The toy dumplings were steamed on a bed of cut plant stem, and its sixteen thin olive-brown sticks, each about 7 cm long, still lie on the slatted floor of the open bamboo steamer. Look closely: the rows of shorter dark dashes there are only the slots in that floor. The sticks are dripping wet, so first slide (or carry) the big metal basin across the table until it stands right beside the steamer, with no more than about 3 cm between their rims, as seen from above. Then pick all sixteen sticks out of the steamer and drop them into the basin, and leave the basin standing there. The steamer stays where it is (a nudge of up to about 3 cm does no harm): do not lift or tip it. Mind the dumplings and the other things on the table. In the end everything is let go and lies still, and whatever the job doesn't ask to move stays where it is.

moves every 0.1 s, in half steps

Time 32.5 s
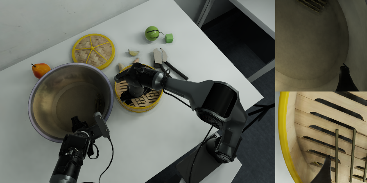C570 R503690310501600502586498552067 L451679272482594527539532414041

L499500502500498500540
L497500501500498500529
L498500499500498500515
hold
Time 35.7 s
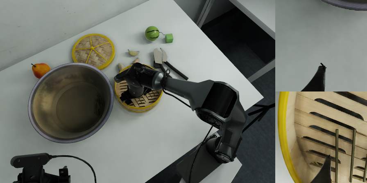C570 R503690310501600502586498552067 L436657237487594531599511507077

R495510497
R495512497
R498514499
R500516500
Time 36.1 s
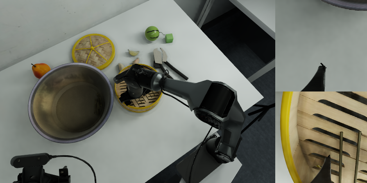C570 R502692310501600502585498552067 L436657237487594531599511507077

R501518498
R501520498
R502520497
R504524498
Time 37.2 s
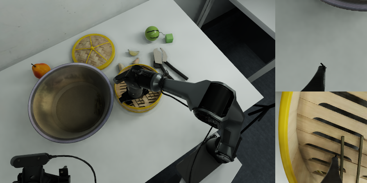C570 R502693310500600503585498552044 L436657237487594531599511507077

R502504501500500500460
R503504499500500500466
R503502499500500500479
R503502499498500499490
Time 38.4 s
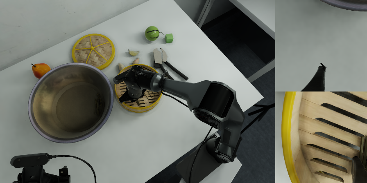C570 R501692310499600503586499550011 L436657237487594531599511507077

R442374487495532527490
R423348484494536536490
R406356476491534537490
R396372470489534536490
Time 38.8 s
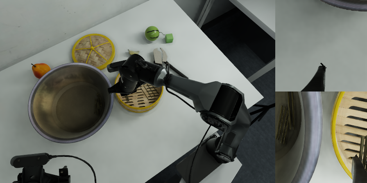C570 R488673310482598503593516532011 L436657237487594531599511507077

R384410467490530531490
R377444467490526527490
R383496468493522515490
R389528470496518507490
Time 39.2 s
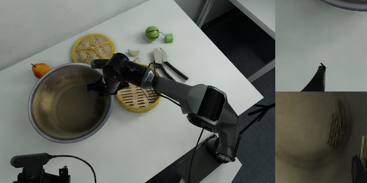C570 R469667305471596503594528517011 L436657237487594531599511507077

R410556474497516501490
R426570482500514496490
R449556491503512495490
R462538497505510496490
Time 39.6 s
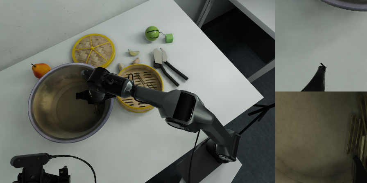C570 R459681302476597503597524509011 L436657237487594531599511507077

R477508499506506499490
R486490500
R494480498
R494478498
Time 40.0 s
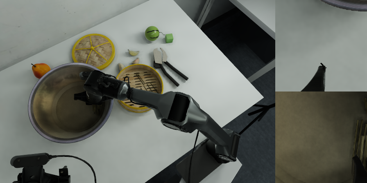C570 R457683303476597505597523508011 L436657237487594531599511507077

R495480497
R495480497
R495484497
R497488498
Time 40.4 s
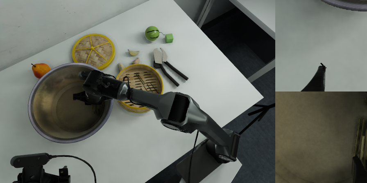C570 R456682302476597506597524508011 L436657237487594531599511507077

R498492499
R500496500
R500496500
hold
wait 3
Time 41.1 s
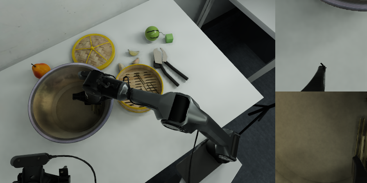C570 R456681302476597506597524508011 L436657237487594531599511507077

hold
hold
hold
R505454508505496510528
R508406514510494518528
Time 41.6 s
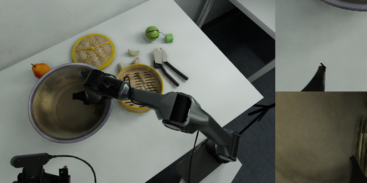C570 R457678302474596507596525509026 L436657237487594531599511507077

R526384523513490520540
R539386532514486519540
R575434543511484505528
R598472550508482495510
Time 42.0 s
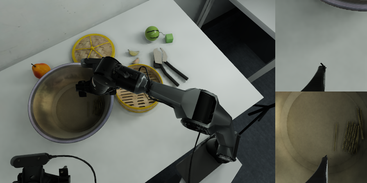C570 R465660307467594511593531518074 L436657237487594531599511507077

R622518551502482485500
R632544550501480479500
R635568545497478475500
R633582544497476472500
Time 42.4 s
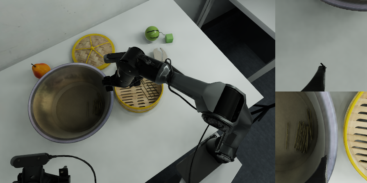C570 R489666314479598508594518528075 L436657237487594531599511507077

R627594538497476472500
R625602534497474472500
R608596528497472475500
R593588526500470478500
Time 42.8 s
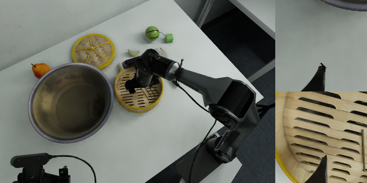C570 R509681318495600503591504541075 L436657237487594531599511507077

R566568518501472484500
R548554514501474487500
R525536509500484493500
R512526507499492494500
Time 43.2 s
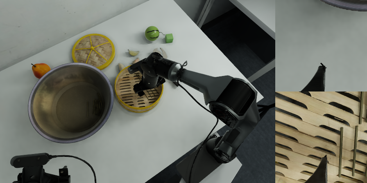C570 R516687319501600503586498552075 L436657237487594531599511507077

R506520506
R504516505
R504514505
R504514505
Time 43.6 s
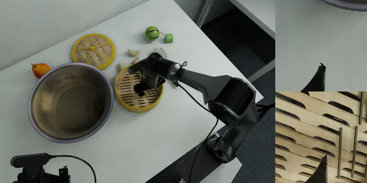C570 R517688319502600502585497552075 L436657237487594531599511507077

R502510504
R502508504
R501504503
hold
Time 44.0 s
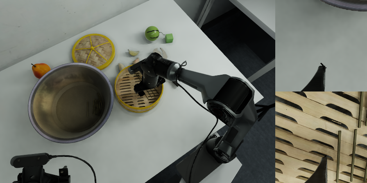C570 R517689320502600502585497552075 L436657237487594531599511507077

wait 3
R498506499
R498512499
R499512497
R499514497
